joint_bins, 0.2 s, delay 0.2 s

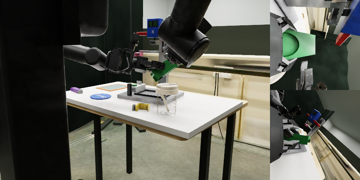R joints 59 -66 13 -122 -75 -31 21, 229 -213 217, 74 65 -18, 36 -61 -70, 47. L joints -3 24 -68 -97 28 -9 13, 274 -147 153, 60 -78 -19, -72 -63 30, 92. Camera -553 -718 276, 73 65 -21, 67 -75 0

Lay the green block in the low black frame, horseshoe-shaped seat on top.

119 127 128 137 140 130 150 91 116 143 125 108 131 160 123 185
